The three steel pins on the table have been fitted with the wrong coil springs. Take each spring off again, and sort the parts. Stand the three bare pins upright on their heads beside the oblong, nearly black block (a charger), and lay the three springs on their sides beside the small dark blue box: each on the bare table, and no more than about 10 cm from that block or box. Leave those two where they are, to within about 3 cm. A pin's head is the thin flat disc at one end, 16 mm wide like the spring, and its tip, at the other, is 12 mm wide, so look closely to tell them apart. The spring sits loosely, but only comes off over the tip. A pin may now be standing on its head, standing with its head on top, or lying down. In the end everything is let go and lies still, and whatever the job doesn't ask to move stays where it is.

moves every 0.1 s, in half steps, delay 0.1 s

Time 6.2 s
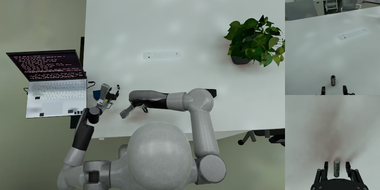C571 R504818338515598509450500586045e560714315 L454799363533553578592500460045e408762237

R500516500e504522499
R499516498e506522498
R500516493
R500500500
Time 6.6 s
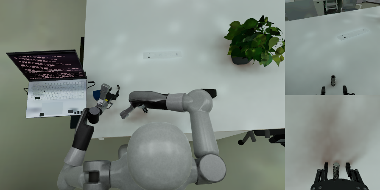C571 R504820339515598509449500586044e561716315 L454799363533553578592500460045e408762237

hold
hold
hold
R500502500500500500460
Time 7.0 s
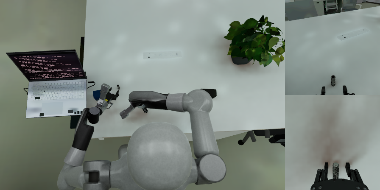C571 R504820339515598509449500586043e561716315 L454799363533553578592500460045e408762237

R500502500500500500460
R500502500500500500470
R500500500500500500485
R500500500500500500485
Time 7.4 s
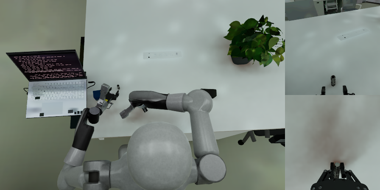C571 R504820339515598509450500586016e561716315 L454799363533553578592500460045e408763237

R500500500500500500485
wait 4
R519492499500506500490 L504514512
R539482496500514500490 L510528525
R556478499501520502490 L518536534
R562478500501522502490 L519538540
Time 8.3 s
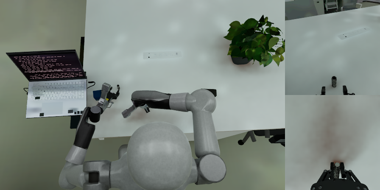C571 R509818338516598508455500589016e566715316 L455803366533553578592501460045e410764240

R568482498500522500490 L519534540
R568484498503522500490 L519526536
R569486496503522500490 L514518527
R568488495500522500490 L511512519
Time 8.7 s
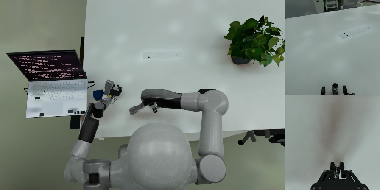C571 R523815337517598506470500595016e579714315 L458809374533553578592501461045e414766247

R568490498501524502490 L507506510500500497460
R568492498501524502490 L505500504500500497460
R570494494500524500490 L503500500500500500469
R570496494500522500490 L503500500500500500486
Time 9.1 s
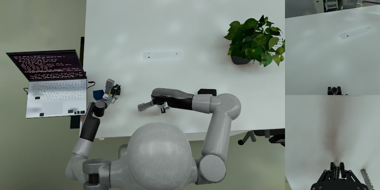C571 R538814335518598503486500599016e592713311 L459810376533553578592500460015e416767249

R570496494501522502490 L503500500500500500486
R571496492501524502490e556488472 L504500499500500500486
R570498494500524500490e552486472
R574494500502522499490
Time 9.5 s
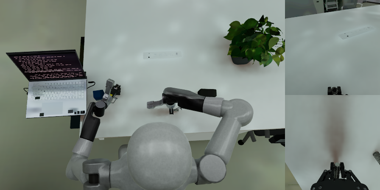C571 R552814333517598499503500600016e604713305 L459810376533553578592500461016e416767249

R572498497500522500490 L520496500
R572498494500524500490 L540494503
R571498495502524499490 L559492506
R571500495502524499490 L568492508
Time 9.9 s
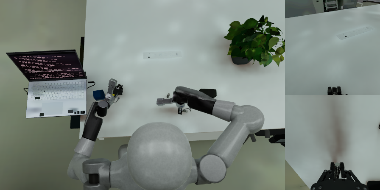C571 R568814332518598496521500598016e615712297 L465810376533553578592501461016e419768251

R570502494501522502490 L572492507
R570502494501522502490e537486463 L570492508
R571502495500524500490e531484465 L570492508
R573498501502522499490 L570496508
